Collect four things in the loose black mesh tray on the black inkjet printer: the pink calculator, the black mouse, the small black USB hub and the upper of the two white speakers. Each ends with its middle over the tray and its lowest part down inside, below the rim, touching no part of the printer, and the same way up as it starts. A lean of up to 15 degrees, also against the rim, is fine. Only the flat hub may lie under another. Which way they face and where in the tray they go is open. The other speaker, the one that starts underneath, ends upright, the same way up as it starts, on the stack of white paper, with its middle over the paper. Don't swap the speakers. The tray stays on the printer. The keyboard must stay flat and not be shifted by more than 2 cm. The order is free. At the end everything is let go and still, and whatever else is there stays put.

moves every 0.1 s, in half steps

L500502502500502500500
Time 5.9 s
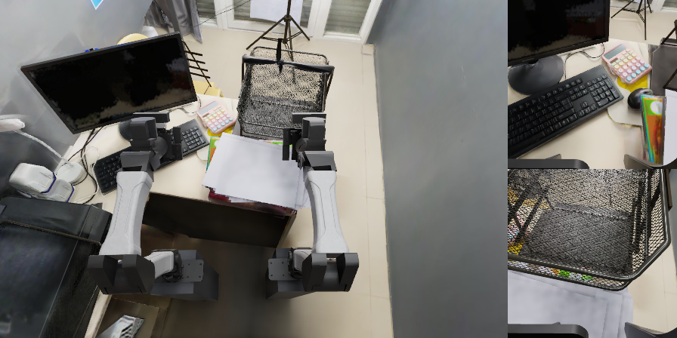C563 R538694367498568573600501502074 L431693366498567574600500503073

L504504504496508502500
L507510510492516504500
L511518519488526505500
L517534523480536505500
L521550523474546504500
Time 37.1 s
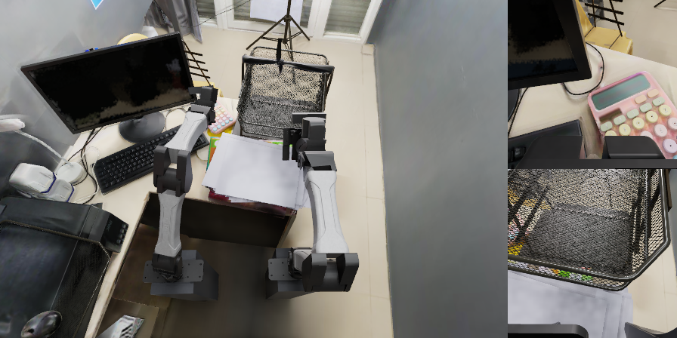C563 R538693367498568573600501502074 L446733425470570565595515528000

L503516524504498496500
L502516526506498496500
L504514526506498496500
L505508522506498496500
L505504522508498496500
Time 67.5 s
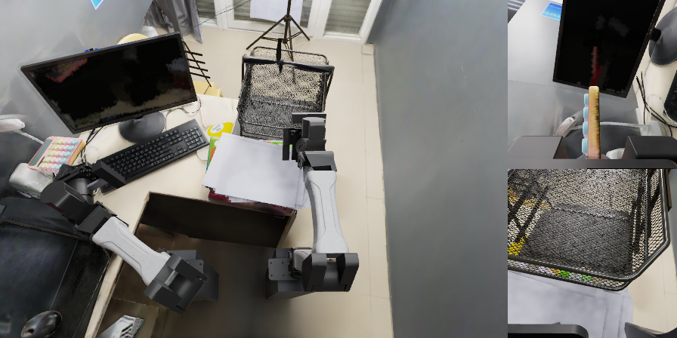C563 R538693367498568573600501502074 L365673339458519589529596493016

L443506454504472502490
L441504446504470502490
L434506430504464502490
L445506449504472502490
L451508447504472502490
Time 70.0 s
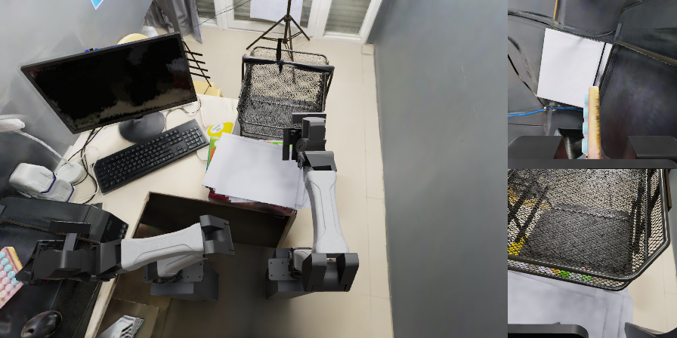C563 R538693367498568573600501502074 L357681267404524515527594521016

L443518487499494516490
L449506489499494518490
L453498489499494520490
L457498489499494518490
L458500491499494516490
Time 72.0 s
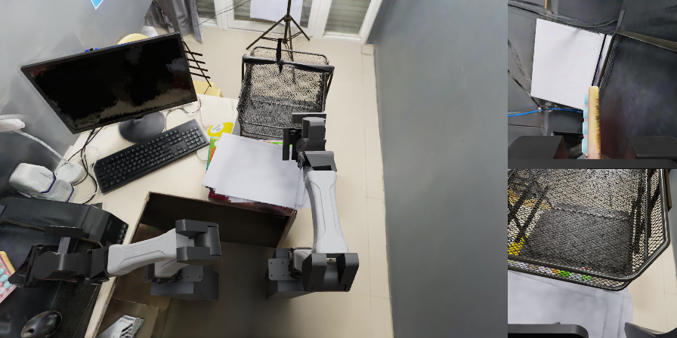C563 R538693367498568573600501502074 L347689266402518512520596521016

hold
hold
hold
L510500497498500498490
L521500491
L520504493496502494490
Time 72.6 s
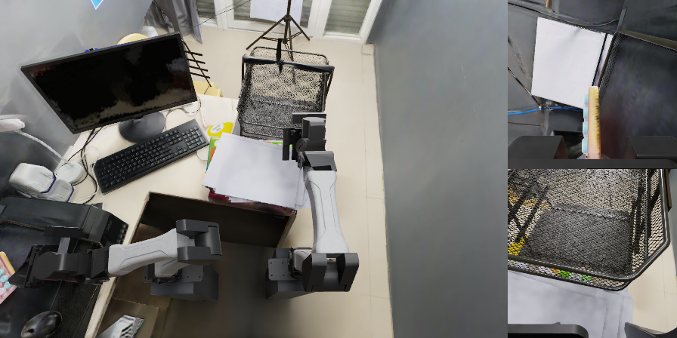C563 R538693367498568573600501502074 L348689265402517511519596522016

L516508495497502490490
L510512503495504488490
L506514504495506484490
L506516504495504480506
L506522504495504478500
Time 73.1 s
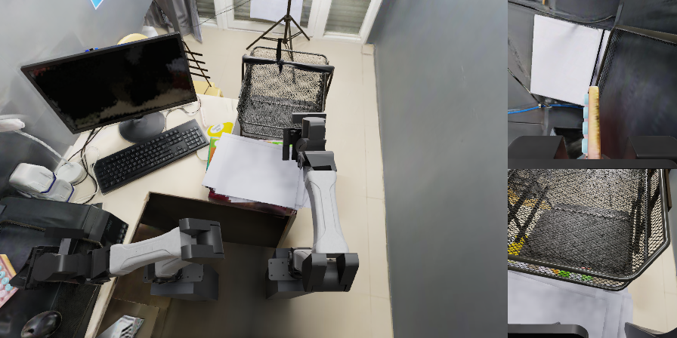C563 R538693367498568573600501502074 L349688264403520510522596519016

L506526504495504476514
L508532502496504474500
L506532502496504474500
L506512502491504479486
L502494504491506485492
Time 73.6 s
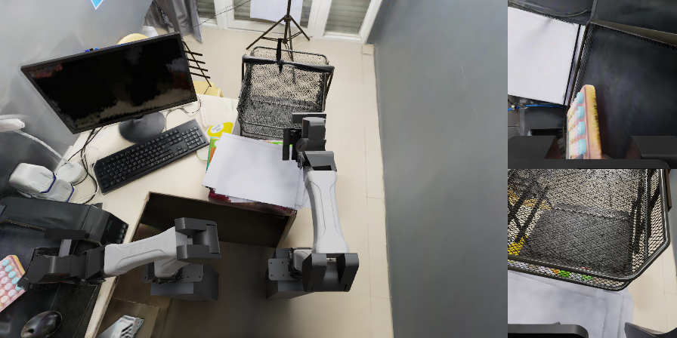C563 R538693367498568573600501502074 L350695264407534511536591519021

L502488502489504489500
L502496502491504487500
L502500502491504485500
L502500502491504485506
L502498504491506485506
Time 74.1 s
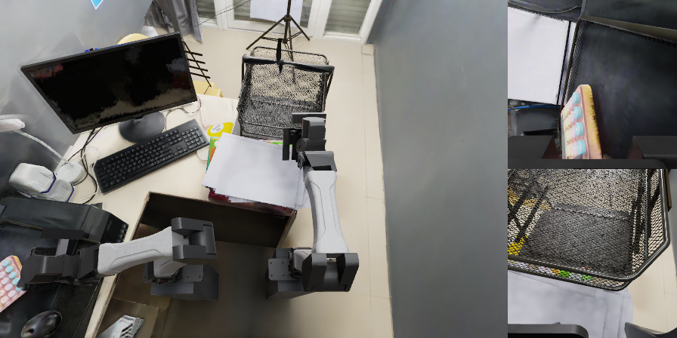C563 R538693367498568573600501502074 L350696264409541511542589517023

L510496503491506487506
L514494503491506489500
L522494501492504494500
L528492500494504496500
L532492500496502496500
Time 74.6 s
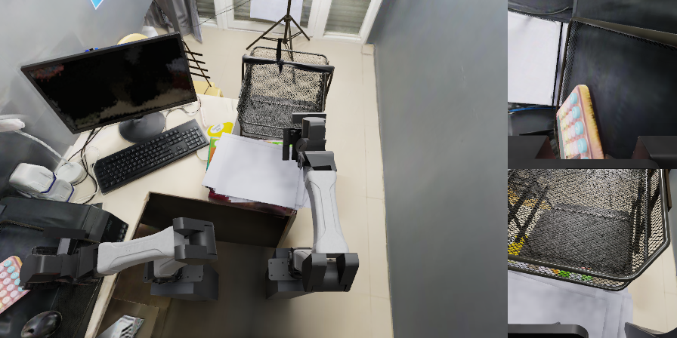C563 R538693367498568573600501502074 L352696264411545511546588514028

L524494501496504496500
L522498499496504496500
L524504497496504494500
L526502500496504496500
L526502504498506496500
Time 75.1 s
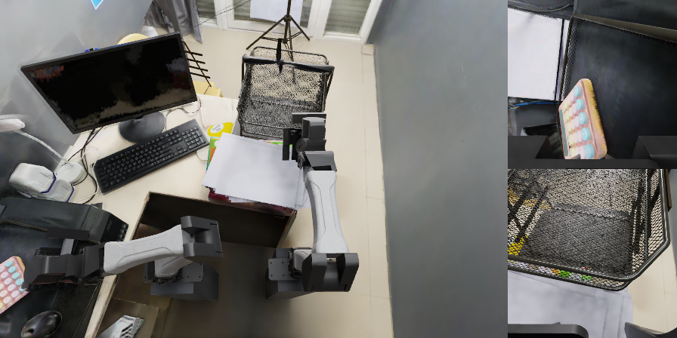C563 R538693367498568573600501502074 L355695263411544509545588513028

L520506507498506496500
L516512507498506494500
L511514509498506492500
L510514509498506492500
L510514509500506494500
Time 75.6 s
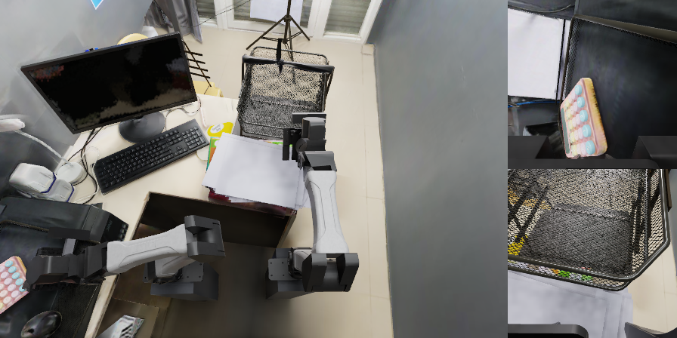C563 R538693367498568573600501502074 L356694263411544509545588513028

L510512507498506494500
L508510506500506494500
L506506504
L504502502
hold
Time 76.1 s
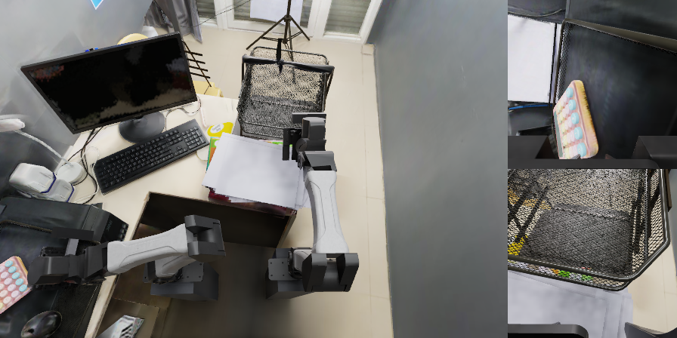C563 R538693367498568573600501502074 L357696264413548511549587512028

L500494500
L498492498
L498492498
L498492498
L498492500
L498492500
L498492500
L498492500
L500470500
L504448498
L508422500
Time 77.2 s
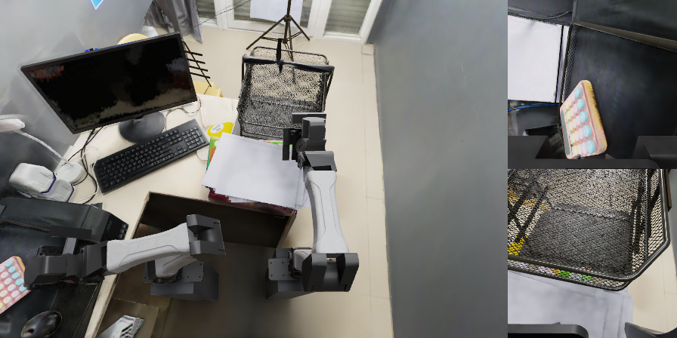C563 R538693367498568573600501502074 L357690264412545511546588511028

L512418501
L518448529512494495505
L521480557523488491505
L519514553523488487500
L521524549527478488505
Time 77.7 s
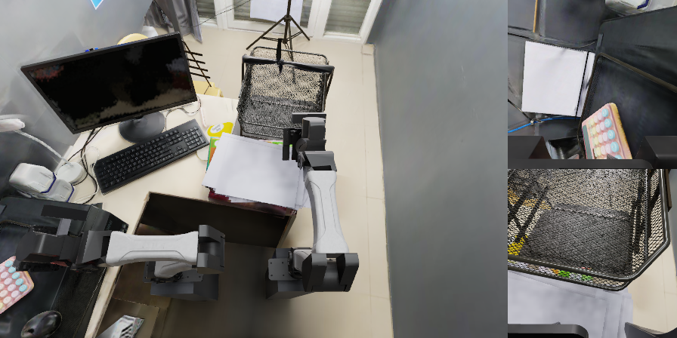C563 R538693367498568573600501502074 L358678274411542517544589514032

L520522541531468492505
L517516547530470496500
L517512549532466498500
L515512545534460498500
L511512543530462500500
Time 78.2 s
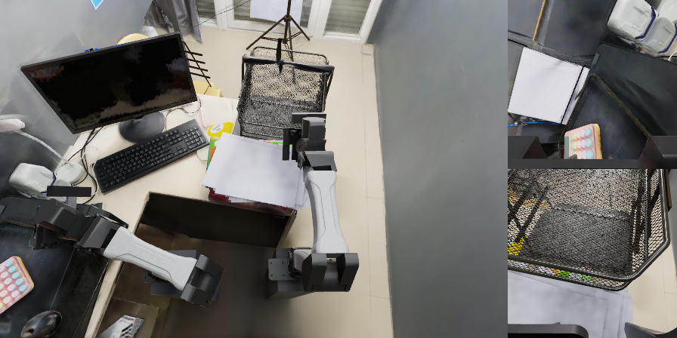C563 R538693367498568573600501502074 L362681290411543516546582534036

L507508547532460500508
L507500549536458504508
L505496544534462506505
L507496551536462508500
L505496556538462508500
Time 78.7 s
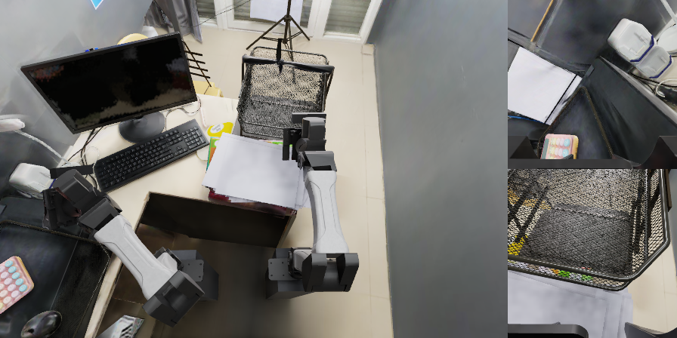C563 R538693367498568573600501502074 L365683303410542510541574553045

L503494554536464508500
L504496562538466508507
L506496562540464508507
L507496558536468508505
L508502563536468506500
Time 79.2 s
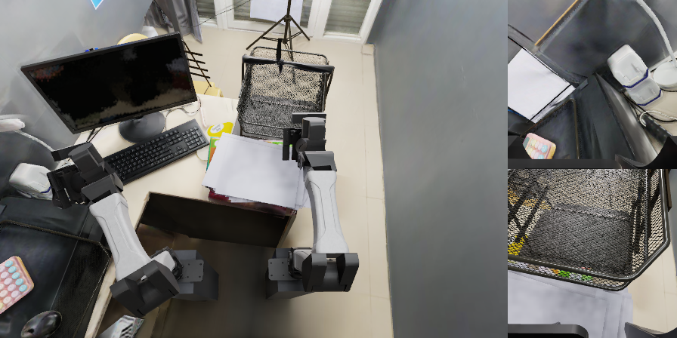C563 R538693367498568573600501502074 L366682318408538506530562572052

L510506563536468506500
L509506559532470506500
L510520559534470504507
L510530559536468504507
L509528545528474504506
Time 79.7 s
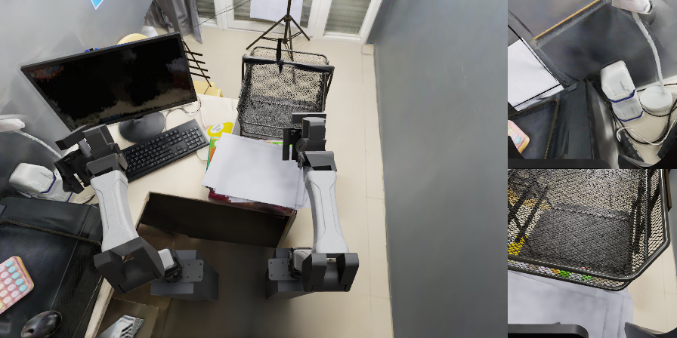C563 R538693367498568573600501502074 L368685333407536500518546587059

L508546541530474506500
L506558532534472506500
L504554526530474506500
L505576520526478506500
L503590510524478505500
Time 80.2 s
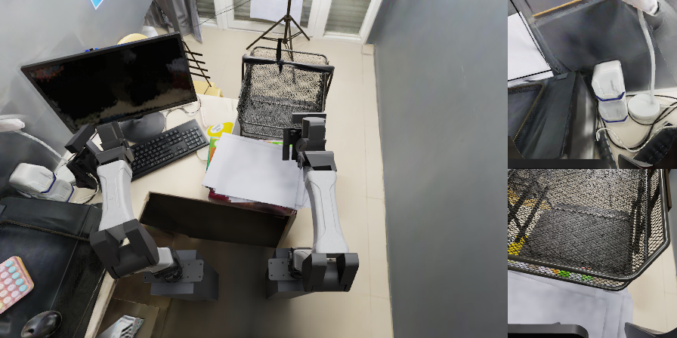C563 R538693367498568573600501502074 L369692339407536495507531595059

L502602506526478506500
L497604510528480506500
L497600510530482508500
L496598508530482508500
L496566508523486509500
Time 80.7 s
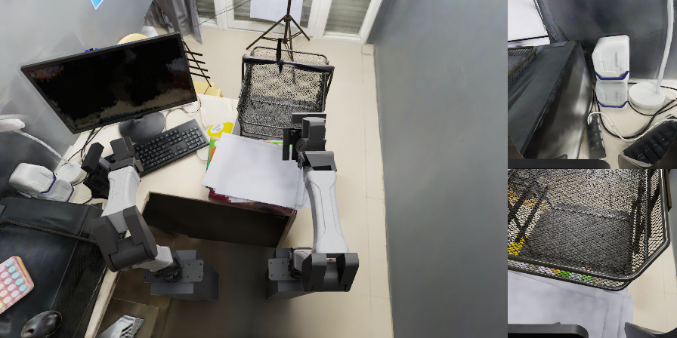C563 R538693367498568573600501502074 L370713338408537489496518598059

L490566505519488509500
L488568499517488509500
L488568495514490507500
L487570489508492504500
L485558489508494506500
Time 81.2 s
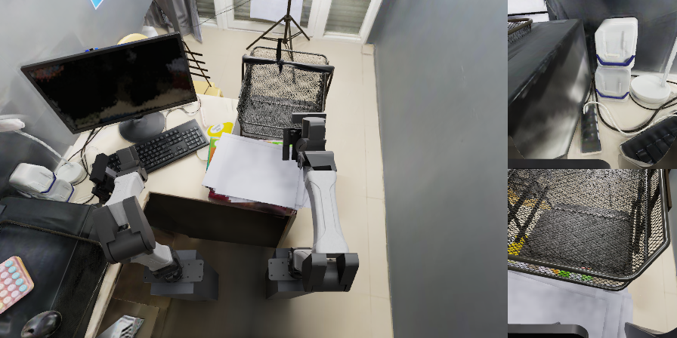C563 R538693367498568573600501502074 L369725338407536488491511599059

L485554491508496506500
L489548491504498504500
L490536493
L492530496
L494532494
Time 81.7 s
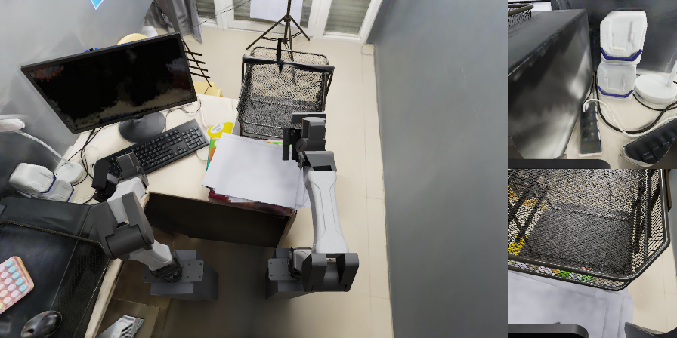C563 R538693367498568573600501502074 L367730337407534488490507599059

L496536492
L497538488
L499538490
L499536490
L501534490
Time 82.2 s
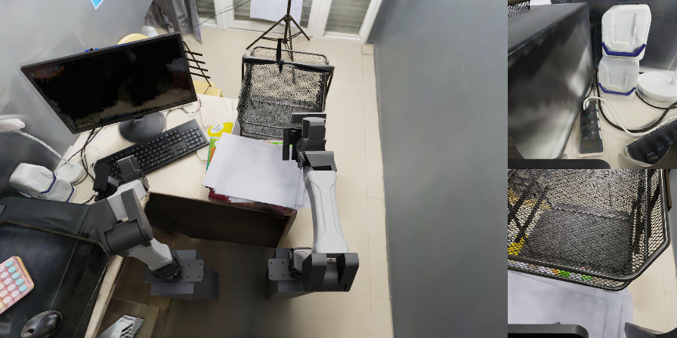C563 R538693367498568573600501502074 L366733336407533488489507599059

L501528490
L502522492
L502522492
L502522492
L505522490
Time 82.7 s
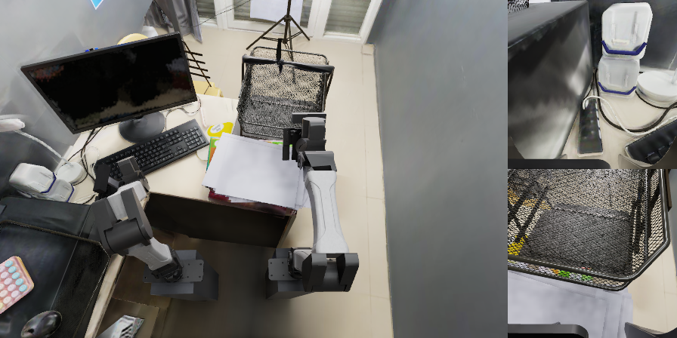C563 R538693367498568573600501502074 L366735336406533488490506599059

L505520490
L502512494
hold
hold
hold
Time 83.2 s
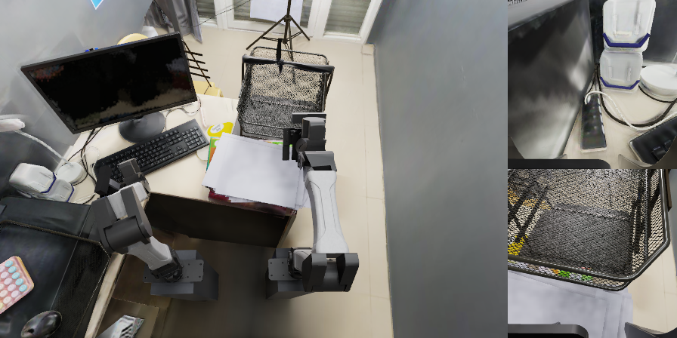C563 R538693367498568573600501502074 L366737335407534488490508599059

hold
hold
L486502497500498500500
L472506494500496500500
L460510494
L458512497500496500500
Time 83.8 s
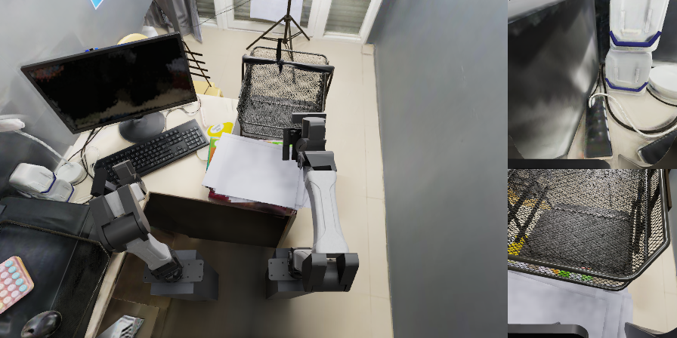C563 R538693367498568573600501502074 L362739333407535485487509599059

L472504506
L476504505
L474502504
L476502503
L480506501
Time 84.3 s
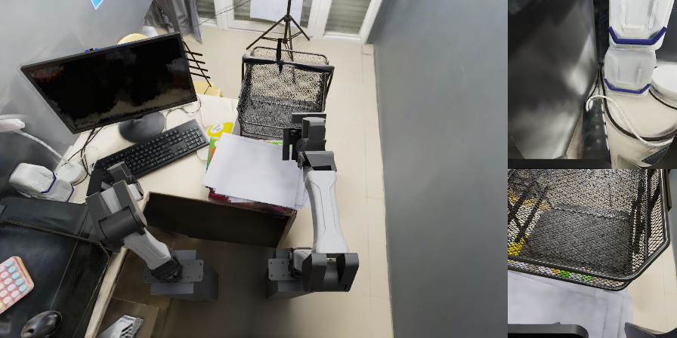C563 R538693367498568573600501502074 L358741333408535485487509599058

L482506501
L484508499
L486510499
L486510499
L490510497
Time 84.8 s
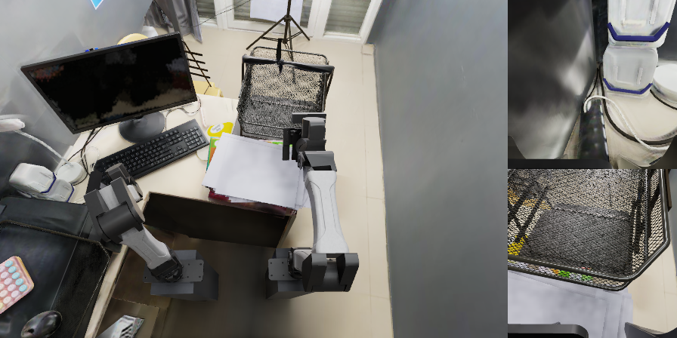C563 R538693367498568573600501502074 L356743334407535485488509599058

L492506498
L496502498
L498502496
L498502496
L498502496
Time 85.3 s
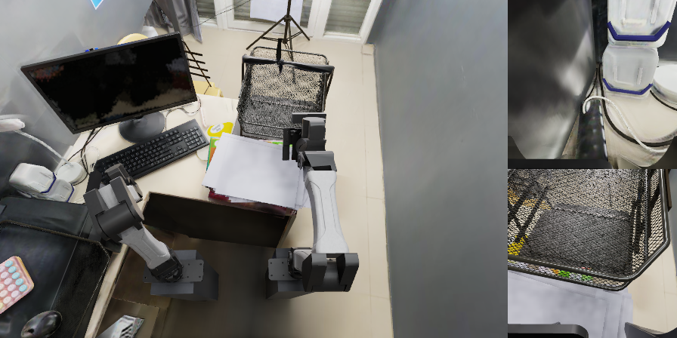C563 R538693367498568573600501502074 L355744334407534485488508599058

L498502496
L500502496
L500502496
L500502496
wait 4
L500500496500498500460
L500500496500498500460
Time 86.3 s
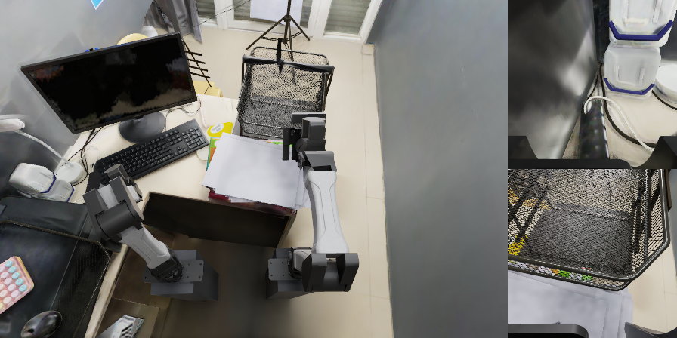C563 R538693367498568573600501502074 L355744333407535485487509599041

L500500500500500502460
L502498504500502502465
L502498504500502502465
L504500504500502500465
L502500504
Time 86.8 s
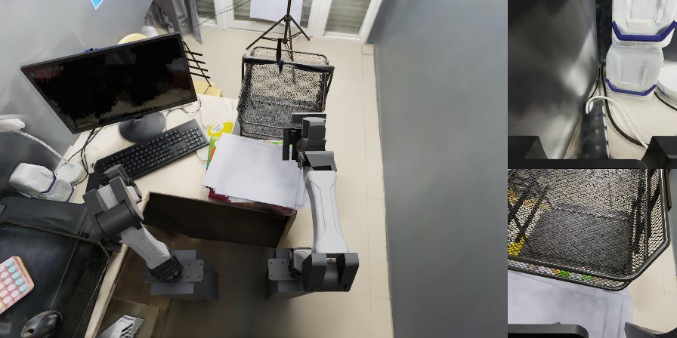C563 R538693367498568573600501502074 L355744333407534485486508599036

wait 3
L504484506
L508468508
L519444517
L529420526
L528386534506498504490
L526364532508496506490
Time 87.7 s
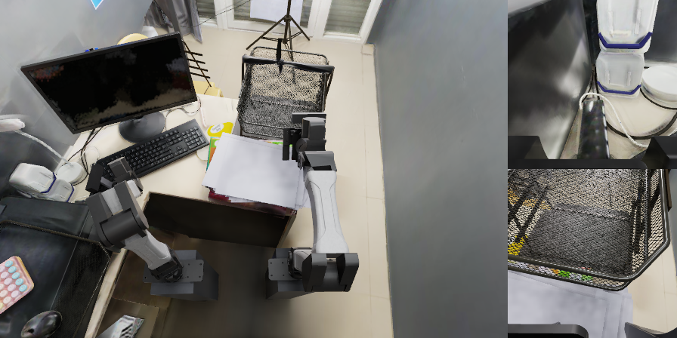C563 R538693367498568573600501502074 L360736337408536487490511599036

L519348517506492506490
L516342503502492504490
L514340495500492502490
L517338491498494502490
L517338483496494502490
